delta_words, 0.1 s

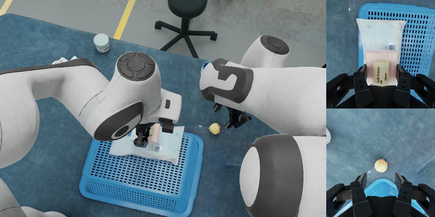R 181 932 401, -19 98 -11, 51 1 -86, 52. L -47 846 321, 0 100 -1, -16 0 -99, 48. Camera 1033, 0 91 42, 100 0 0

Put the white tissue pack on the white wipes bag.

R left 1 down 3 tipaway 0 L down 2 tipaway 0 close 40
